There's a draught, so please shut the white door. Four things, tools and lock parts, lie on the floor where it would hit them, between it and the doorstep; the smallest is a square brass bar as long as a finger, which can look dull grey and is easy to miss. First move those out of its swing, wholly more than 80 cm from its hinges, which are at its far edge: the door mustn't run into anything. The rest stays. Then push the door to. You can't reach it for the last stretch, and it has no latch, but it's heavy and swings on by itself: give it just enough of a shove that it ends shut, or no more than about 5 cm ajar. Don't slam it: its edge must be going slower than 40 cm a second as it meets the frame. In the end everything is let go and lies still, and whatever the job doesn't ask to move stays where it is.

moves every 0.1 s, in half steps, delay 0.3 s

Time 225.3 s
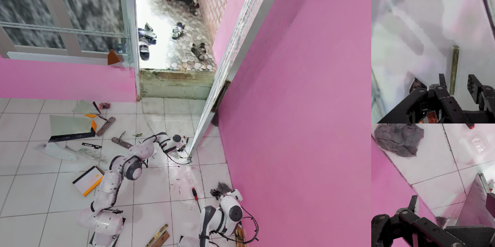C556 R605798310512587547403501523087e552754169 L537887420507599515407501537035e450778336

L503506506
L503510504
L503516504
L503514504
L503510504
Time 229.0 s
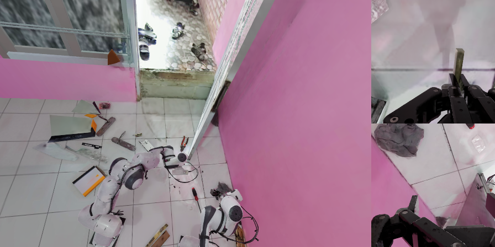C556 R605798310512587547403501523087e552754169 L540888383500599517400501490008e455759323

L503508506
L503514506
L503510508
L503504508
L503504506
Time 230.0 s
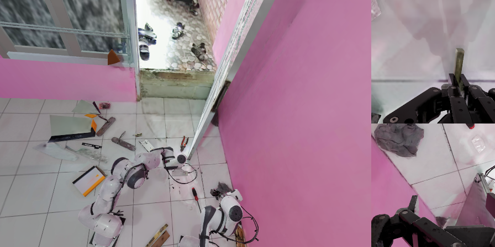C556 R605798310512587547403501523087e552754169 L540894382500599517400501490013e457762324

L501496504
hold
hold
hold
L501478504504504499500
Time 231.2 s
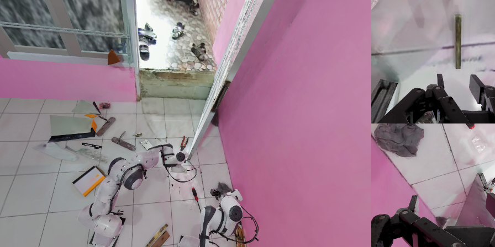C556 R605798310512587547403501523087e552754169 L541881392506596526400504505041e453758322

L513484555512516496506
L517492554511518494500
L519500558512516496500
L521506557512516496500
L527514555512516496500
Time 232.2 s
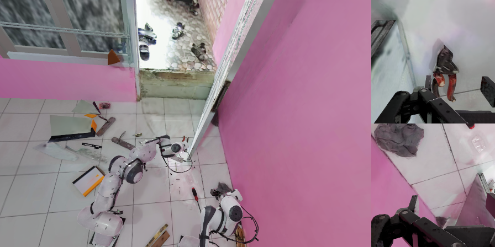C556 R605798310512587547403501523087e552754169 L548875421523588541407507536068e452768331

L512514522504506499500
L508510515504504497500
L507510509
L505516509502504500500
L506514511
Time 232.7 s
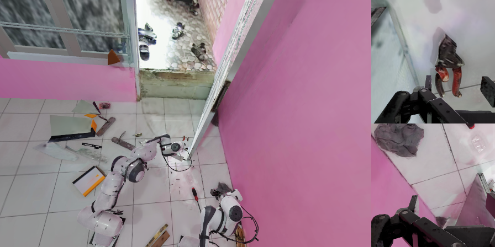C556 R605798310512587547403501523087e552754169 L551877427526586544409507541068e453775334

L508510511504504499500
L507510509
L505512505
L503506506
hold
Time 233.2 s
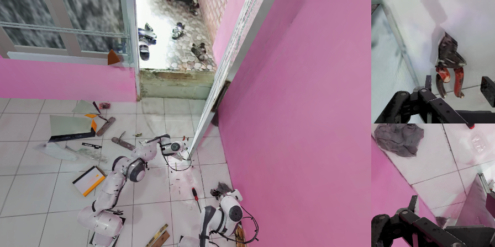C556 R605798310512587547403501523087e552754169 L552880429527585544410506543068e454778335

hold
hold
hold
L506518511
L511534521
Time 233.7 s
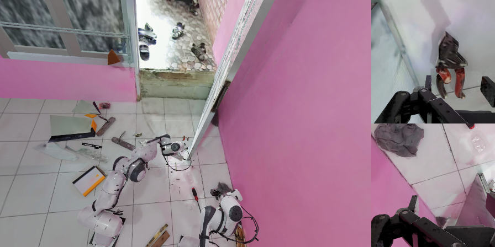C556 R605798310512587547403501523087e552754169 L553881430528585545410506544068e455780335

L511530519
L508524515
L506512513
L506520513
L510522511
L505508507
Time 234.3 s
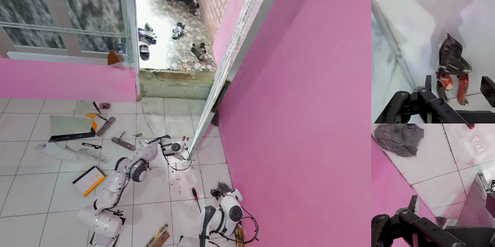C556 R605798310512587547403501523087e552754169 L555887433528585545410506544068e457787337

L505504507
L505508507
L505512509
L505512505
L503506504
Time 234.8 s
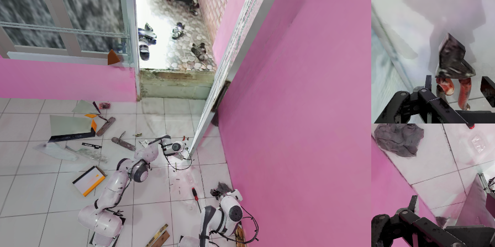C556 R605798310512587547403501523087e552754169 L556890436528585545410506544068e458792337

L502506502
L502504500500498500460
L502502500500498498460
L500498500500500498460
L498498500500500500460
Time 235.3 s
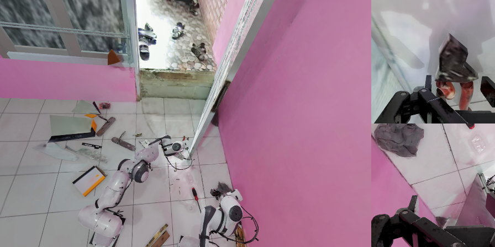C556 R605798310512587547403501523087e552754169 L556893437528585545410506544066e459795338

L500498500500500500460
L500498500500500500460
hold
hold
hold
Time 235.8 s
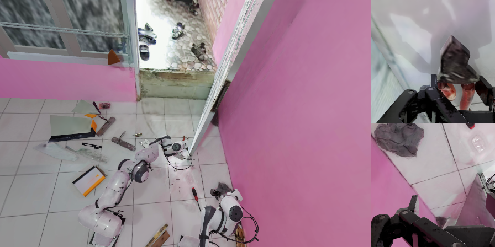C556 R605798310512587547403501523087e552754169 L557893437528585545410506543055e459794337

L500474498
L500450498
L484422478500496500490
L471414458498490500490
L455426432498486500490
L450436425500484500490
L455458430502486500490
L465466443502490500490
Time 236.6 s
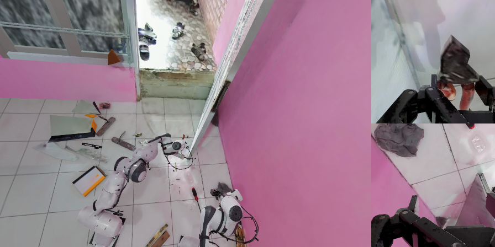C556 R605798310512587547403501523087e552754169 L553877432526585546408507539055e456779334

L470476450500490500490
L468480448500490500490
L463486447502490500490
L465488447502490500490
L467500444500488500490
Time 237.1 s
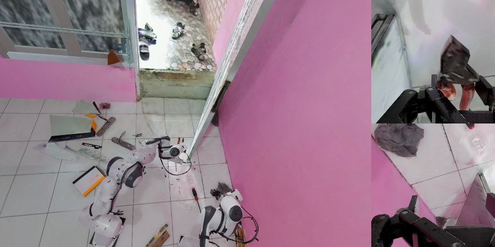C556 R605798310512587547403501523087e552754169 L543867416520585549404507528055e452758323

L467504446500488500490
L468510448502490500490
L468516448502490500490
L468522450502492500490
L468524450502492500490
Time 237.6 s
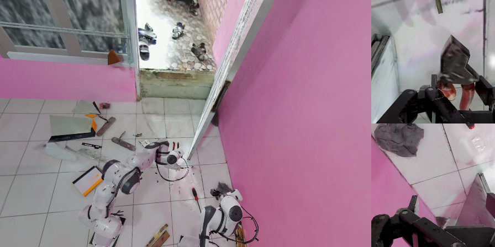C556 R605798310512587547403501523087e552754169 L534867402514585550402506517055e450748314

L470524452502490500490
L470524452500490500490
L470524452500490500490
L469524454502492500490
L469524454502492500490
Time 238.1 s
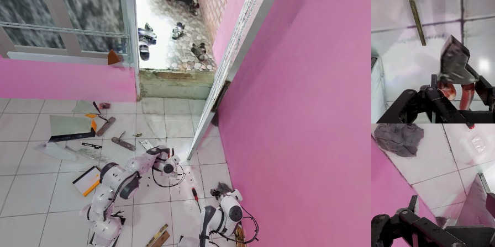C556 R605798310512587547403501523087e552754169 L525873389510585552401506508055e450743308

L472524452502490500490
L471526454502490502490
L473524460502492502490
L484516474
L495518491
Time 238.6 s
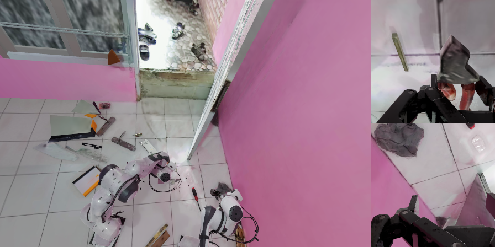C556 R605798310512587547403501523087e552754169 L517880377505585552400507498055e450741304

L500524500
L502532498
L504528499
L505510503
L503508504
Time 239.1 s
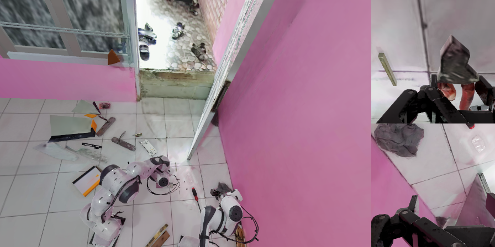C556 R605798310512587547403501523087e552754169 L513886371503585552400506495055e451742304

L503512504
L504518501
L507516503
L507510503
L505508503
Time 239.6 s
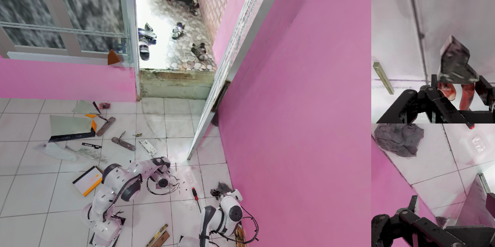C556 R605798310512587547403501523087e552754169 L513890371503585552400506495055e453744306

L503506504502500500517
L505502503502500500517
L505500503502500500517
L504500501500500500512
hold
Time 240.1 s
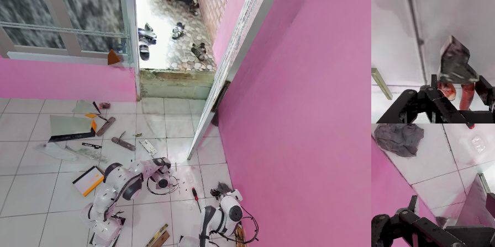C556 R605798310512587547403501523087e552754169 L513892371503585553400506495057e454745308

hold
hold
R493498521500496500460 L502478500
R484498543502492500460 L502454500
R480496556502490502460 L500432512504500499500
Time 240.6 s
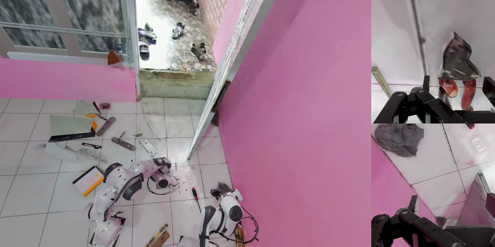C556 R605798310512587547403501523087e552753170 L513892371503585553400506495072e454745307

R483498549502492502460 L495430521506500501500
R486494539502492500460 L498440527507500503500
R484496539502492500460 L501444534507500503460
R484498541502492502460 L503446542510500502460
R486496543502492502466 L501446548510500502460
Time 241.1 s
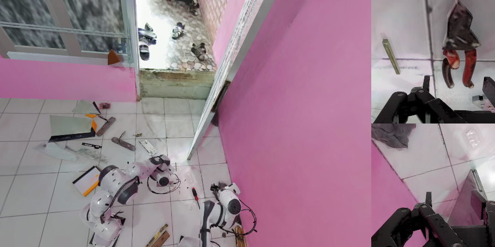C556 R602797320509587549401500517049e557747175 L514879375503583556400506496072e450740302

R492498528502494500475 L501466530507500503460
R490498528502496500485 L501464530507500503460
R489498532502494502495 L502456538510500502460
R484496543502492502500 L504440550512500502470
R490498530 L501462530509500503480
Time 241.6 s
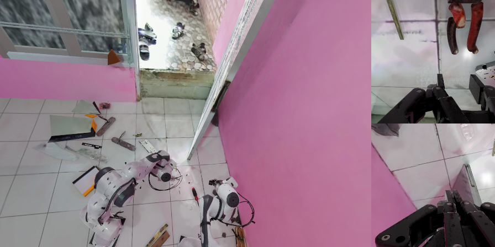C556 R598797329506586551401500511002e562741181 L515867385501579562400504496035e447737298

R492496528502494500500 L499466531507500503490
R487496530502494500500 L502458538509500503500
R484496543502492502500 L504440552512500502500
R491500532 L501464530507500503500
R492498528502494502500 L501466530507500503500
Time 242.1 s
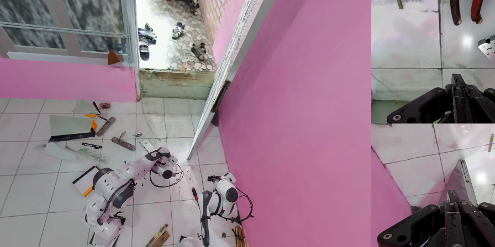C556 R595796336503585552400500505000e565737187 L516856394500573568400503497000e446736297

R489496530502492500500 L502456540509498503500
R484496543502492502500 L504440552512498502500
R491498532 L503466530508500501500
R487498536502494500500 L500468528509500503500
R481496547504490499500 L502456538510500502500
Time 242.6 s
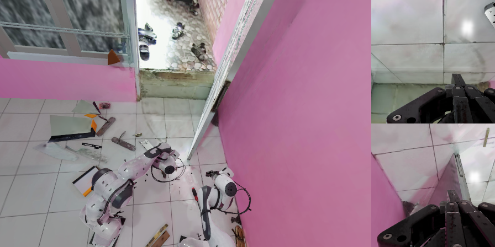C556 R592796345500585553400500499000e568734194 L517844405498567574400501497000e445736297

R484498543502492502500 L503462534508500501500
R489498544502492502500 L500490512
R485492547502490502500 L498508498
R473494563502488502500
R479500570502488500500
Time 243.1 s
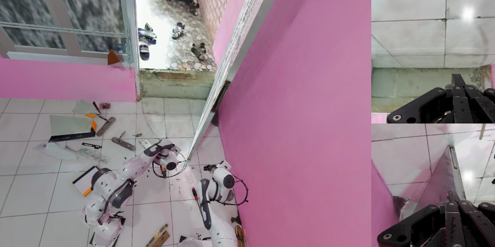C556 R589796355496584554400500493000e572730204 L517835413497561579400500496000e445736297

R480494564504488501500
R477492560504488501500
R487496536502492502500
R489498536502494500500
R489496532502492500500
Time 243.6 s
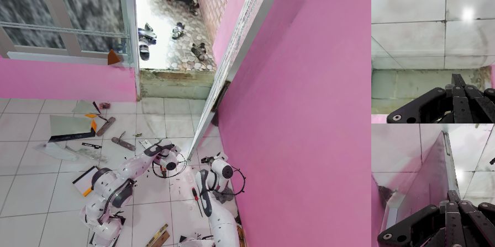C556 R583794369490583556401500483000e574727217 L517835413497562579400500497000e445736297

R486496541502492502500
R494502527
R495498519
R492494515502496500500
R491498520
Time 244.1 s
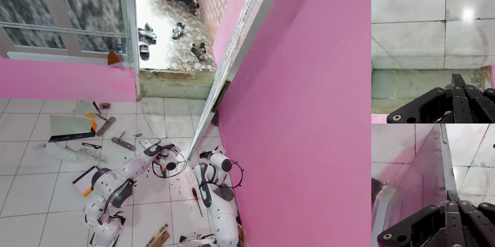C556 R580794378486582556403500477000e575726226 L517835413497561579400500497000e445736297

R495500519
R497498517500496500500
R494496515
R494500515
R496500513502498502500
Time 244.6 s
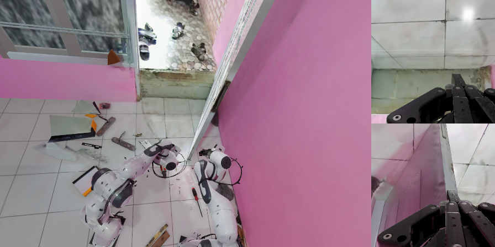C556 R578794382485581556403500474000e575726230 L517835413497561579400500497000e445736297

R497500507
hold
hold
hold
hold
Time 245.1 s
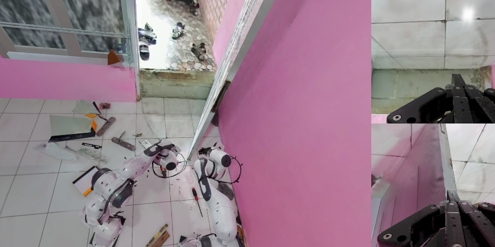C556 R578793385484581557404500473000e574726232 L517835413497561579400500497000e445736297

hold
R505500517
R509500533500498500500
R515500554498496500500
R515500560498494500500
R512496553
R505498544500496500500
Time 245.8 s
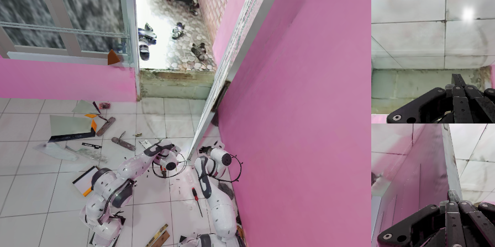C556 R579793389483581557404500472000e574727236 L517835413497561579400500497000e445736297

R492500528500494500500
R483500521498494500500
R478500512498494500500
R475498510
R477498508500496500500
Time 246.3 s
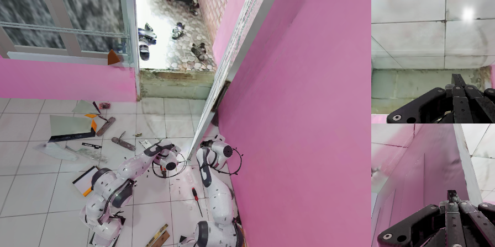C556 R580794400481581556405500468000e573728247 L517835413497561579400500497000e445736297

R473498508500496502500
R467490511502496502500
R466482513502496502500
R456472517504496501500
R447468520505496503500
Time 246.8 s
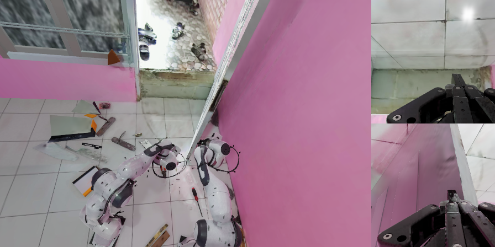C556 R574793401479581555407500464000e572729249 L517835413497561579400500497000e445736297

R434460531507496505500
R427452538509496505500
R421446549509498503500
R418442555507500503500
R416438562505500503500
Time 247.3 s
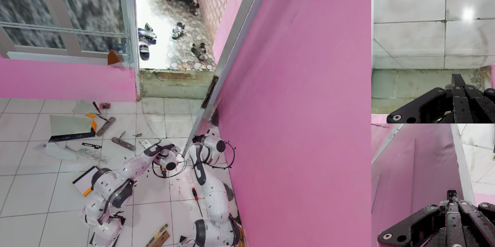C556 R561785406475577558408500460000e570729251 L517835413497561579400500497000e445736297

R417438564505500503500
R454464540
R488490514
R512504496
R504498497
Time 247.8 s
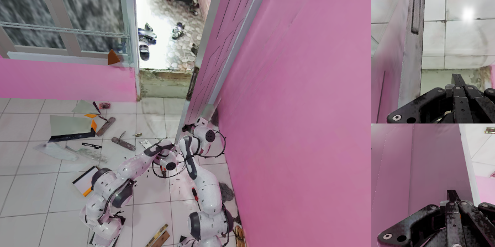C556 R541770420472573563409500459000e566733260 L517835413497561579400500497000e445736297

hold
hold
hold
hold
hold
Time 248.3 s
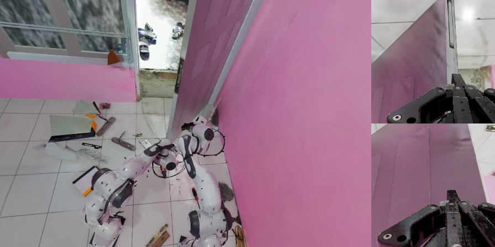C556 R540770421472573562409500460000e565734262 L517835413497561579400500497000e445736297

hold
R517482479500500500540
R536464460500500500540
R555444435498500500540
R558440428498500500540
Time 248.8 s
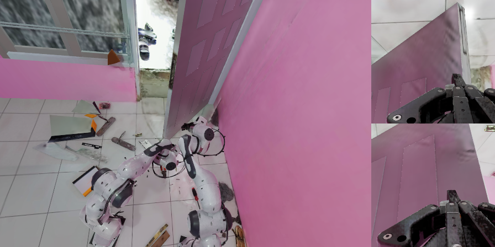C556 R541770420472573563408500460001e566733261 L517835413497561579400500497000e445736297

R548452442500500498540
R539462451500500498540
R518484475500500500540
R507496491500498500538
R498506502500498500529
